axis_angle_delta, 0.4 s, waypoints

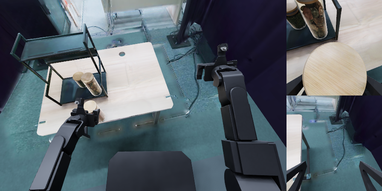R 601 -272 268, 83 -11 -55, -3 -99 15, 99. L 459 294 120, 76 -10 -64, -12 -99 0, 65. Base. Camera 218 25 715, 47 2 -88, -1 -100 -2

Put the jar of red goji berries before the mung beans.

right position: 0.0 0.0 0.0
left position: 0.1 0.3 1.4; rotation: -0.26 0.96 -0.03 0.9; gripper: 2.4
base: 0.0 0.0 0.0
